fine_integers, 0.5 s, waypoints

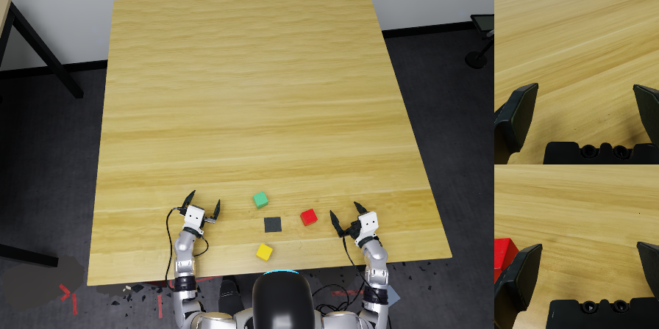R 333 -240 63, 90 32 -31, 32 -95 -4, 82. L 381 202 59, 92 -32 -21, -35 -93 -14, 82. Camera 58 60 1086, 39 1 -92, -2 -100 -1
33267,-23955,6278,-23464,-3558,-16962,8180,38059,20152,5919,22897,-5574,18964,8180

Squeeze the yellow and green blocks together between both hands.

24109,-7659,7471,-22114,-10181,-12674,8180,37777,9790,7018,21495,-11271,12930,8180
